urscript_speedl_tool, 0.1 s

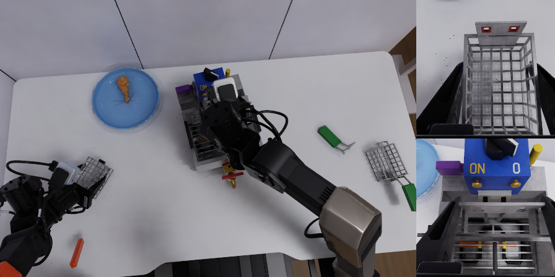R 24 626 265, -21 56 80, 97 1 25, 76. L -301 765 119, 36 65 67, 88 -1 -47, 62. Camera 837, 0 96 27, 100 0 0

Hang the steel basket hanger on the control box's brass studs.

speedl(in_tool([0.000, -0.001, 0.008, 0.00, 0.00, 0.00]), a=5) # right
rq_move(158) # right
speedl(in_tool([0.000, 0.000, 0.000, 0.00, 0.00, 0.00]), a=5) # left
rq_move(198) # left
